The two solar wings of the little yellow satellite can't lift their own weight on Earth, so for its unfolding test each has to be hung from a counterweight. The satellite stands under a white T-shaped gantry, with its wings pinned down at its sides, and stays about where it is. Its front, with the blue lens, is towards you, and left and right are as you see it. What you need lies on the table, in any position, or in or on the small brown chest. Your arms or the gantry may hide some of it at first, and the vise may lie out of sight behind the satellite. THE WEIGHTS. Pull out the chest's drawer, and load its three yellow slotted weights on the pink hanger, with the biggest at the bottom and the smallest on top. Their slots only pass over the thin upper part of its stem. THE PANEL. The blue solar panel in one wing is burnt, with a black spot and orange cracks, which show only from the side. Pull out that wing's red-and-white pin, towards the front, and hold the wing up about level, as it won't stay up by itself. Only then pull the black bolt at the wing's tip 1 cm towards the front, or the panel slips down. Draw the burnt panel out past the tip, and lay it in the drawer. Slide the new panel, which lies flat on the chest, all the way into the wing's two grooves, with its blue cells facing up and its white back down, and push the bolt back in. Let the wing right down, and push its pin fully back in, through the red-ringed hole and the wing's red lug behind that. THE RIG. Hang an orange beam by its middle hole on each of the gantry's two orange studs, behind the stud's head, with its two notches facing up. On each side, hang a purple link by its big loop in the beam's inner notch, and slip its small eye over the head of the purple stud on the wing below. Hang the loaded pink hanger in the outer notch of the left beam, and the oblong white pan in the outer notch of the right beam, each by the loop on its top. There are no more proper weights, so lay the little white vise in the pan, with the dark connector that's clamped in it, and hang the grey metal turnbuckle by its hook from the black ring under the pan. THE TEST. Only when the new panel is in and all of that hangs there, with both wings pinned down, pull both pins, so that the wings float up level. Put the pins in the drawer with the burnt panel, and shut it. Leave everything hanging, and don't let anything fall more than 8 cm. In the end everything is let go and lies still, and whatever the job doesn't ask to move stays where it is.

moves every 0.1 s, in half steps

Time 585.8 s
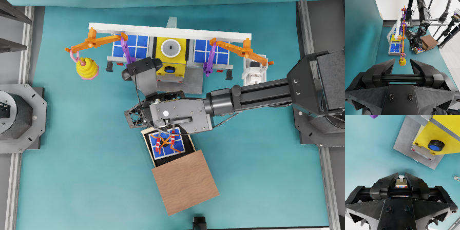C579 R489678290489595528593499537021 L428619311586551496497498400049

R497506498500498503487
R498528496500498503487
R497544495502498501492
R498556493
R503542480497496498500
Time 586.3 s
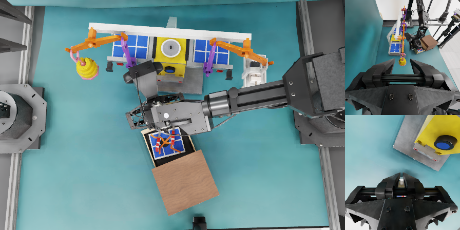C579 R488683290488595529593501537006 L428619311586551496497498400049

R507522472492496497500
R510506462488496496500
R510498455485496496500
R514496447479496494500
R516494441473496492500
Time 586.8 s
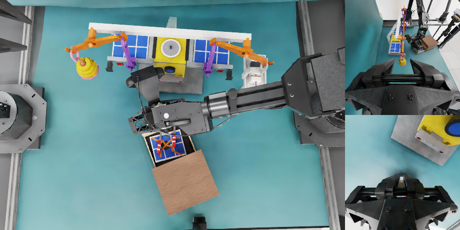C579 R490686286491598520593501537006 L428619311586551496497498400049

R519494434467496489500
R521492432466498488500
R517490437467498489500
R512490443471498492500
R507490452474498494500
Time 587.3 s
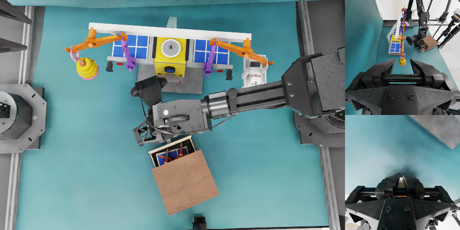C579 R496687273502600496593499538006 L428619311586551496497498400049

R501492467484500498500
R500492472488500498500
R500494472488498498500
R501496470487498497500
R501498473487498497500
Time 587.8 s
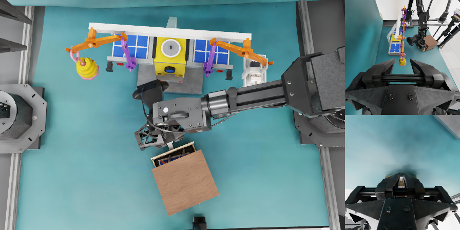C579 R498687269505599487593500537006 L428619311586551496497498400049

R501500473488498498500
R501500473488498498500
R501502476490498497500
R502502481494498498500
R499502489
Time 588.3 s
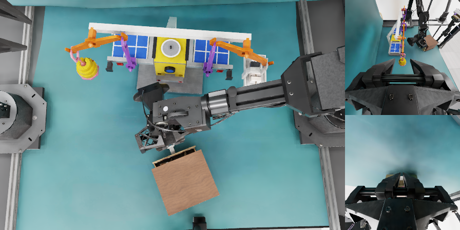C579 R499687266507598482593501537006 L428619311586551496497498400049

R497504490
R497504490
R499502489
R497504490
R497504490
R497504490
R499504489
R499502489
R497504490
R497504490
R497504490
R497504488
R499504489
R496500492
R496500492
R497500490
R497498490
R497500490
R496498492
R496498492
R496500492
R496502492
R496498492
R498500486
R502502481
R503504477498498499500
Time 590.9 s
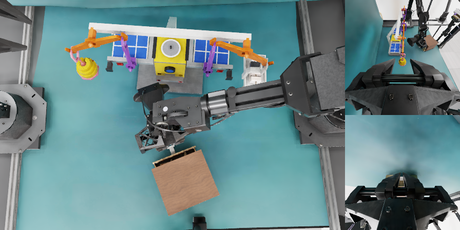C579 R499687266507598482593501536006 L428619311586551496497498400049

R507506472
R509506469
R511506467
R511508467
R511508467497498498500
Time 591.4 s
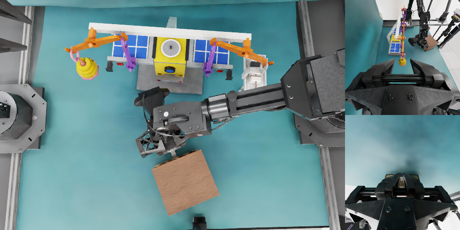C579 R499687263507598481593501537006 L428619311586551496497498400049

R511506470
R510506475
R509504479
R508504481
R509504482
R509504482
R508502481
R508504481
R508502481
R508502481
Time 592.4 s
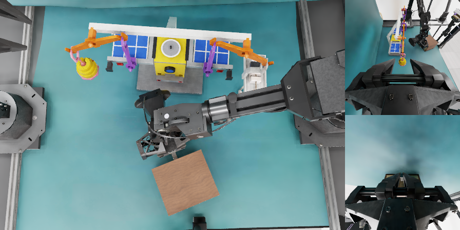C579 R499688262507598481593501536006 L428619311586551496497498400049

R508502481
R508504483
R500500500500500500500
R500500500
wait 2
R493480512499500502540
R487460526500500503540
R485432529500500503540
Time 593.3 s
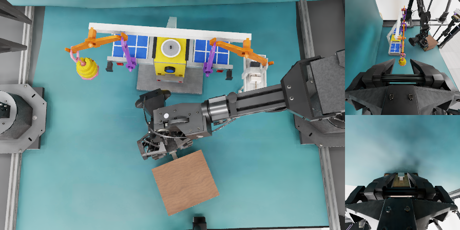C579 R500686262510598481593498537044 L428619311586551496497498400049

R477408535501502506524
R494394526505502509512
R512388520513502513500
R527386508517502514500
R538390497520502513500
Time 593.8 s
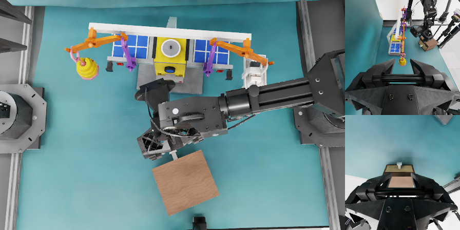C579 R503667263506599487593499537062 L428619311586551496497498400049

R539404496520500511500
R532414502518502509500
R517446511511502506500
R503468515506502505500
R493484518503504505500
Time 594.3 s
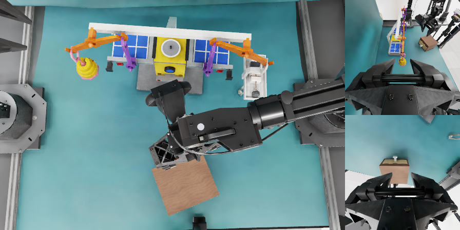C579 R509656260504600496592498538062 L428619311586551496497498400049

R492486517502504507500
R492486517501502506500
R493486515
R493488515
R493488515
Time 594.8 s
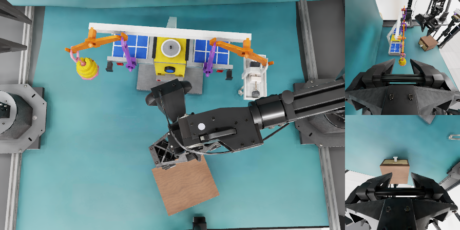C579 R509655260503600496592499538062 L428619311586551496497498400049

R495488516
R493488515
R493488515
R493488515
R495488516
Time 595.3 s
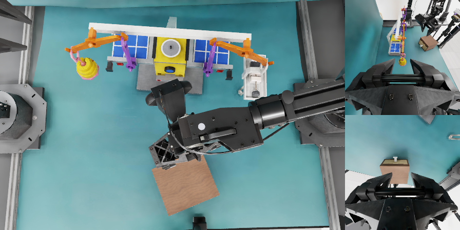C579 R509655260503600496592499538062 L428619311586551496497498400049

R493488515
R492488517
R493488515
R493488515
R494488513
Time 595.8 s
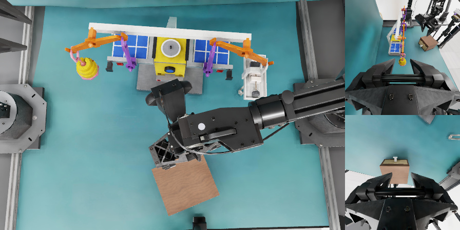C579 R509655260503600496592498538062 L428619311586551496497498400049

R492488517
R493488515
R493488515
R492488517
R493488515
R493488515
R493488515
R493488515
R493488515
R492488517
R493488515
R493488515
R493488515
R492488517
R493488515
R493488515
R493488515
done
